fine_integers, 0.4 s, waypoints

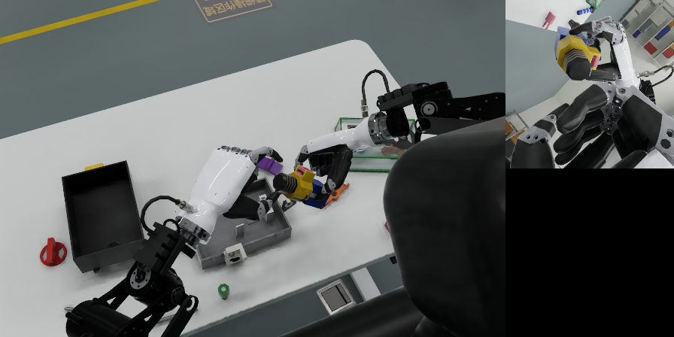R 369 -106 199, -35 85 -38, 92 25 -29, 40, tips -68 109 188, -75 172 205, -73 119 151, -92 124 140, -112 129 130. L 363 -35 290, -19 -93 -33, 65 -37 67, 48, tips 48 106 185, 51 189 195, 53 126 143, 74 131 135, 94 134 126. Camera -26 173 968, 51 -22 -83, -39 -92 0
36926,-10561,19852,-13709,-14667,-5579,3984,-6815,10944,18767,-7507,17189,20458,-7271,11912,15119,-9218,12367,14009,-11179,12857,13004,36289,-3453,28977,18788,5681,-6639,4814,4829,10626,18503,5144,18865,19488,5306,12623,14336,7400,13086,13490,9445,13436,12632

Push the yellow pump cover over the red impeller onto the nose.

37419,-8477,19792,-12216,-13767,-8643,0,-6816,10858,18799,-7509,17174,20458,-7271,11912,15119,-9218,12367,14009,-11179,12857,13003,36667,-2672,29927,17062,8304,-8204,5400,4829,10630,18503,5147,18842,19491,5306,12623,14336,7400,13086,13490,9445,13436,12632
